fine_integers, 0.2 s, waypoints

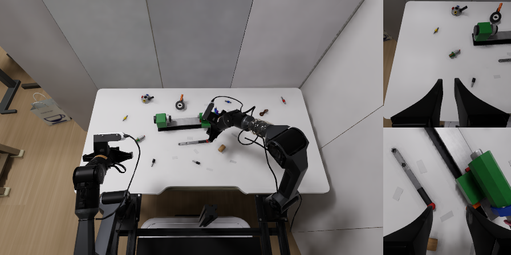R 342 -62 88, 25 31 -92, 89 -44 9, 47. L 168 316 258, 64 3 -77, 5 -100 0, 16. Camera -126 32 1012, 46 0 -89, 0 -100 0
34161,-6227,8841,-24980,-15849,-5730,4668,16792,31649,25816,-29369,-810,-10646,1577

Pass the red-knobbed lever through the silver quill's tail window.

31981,-4842,7429,-23188,-20281,-2292,4766,16791,31640,25807,-29375,-812,-10643,1653
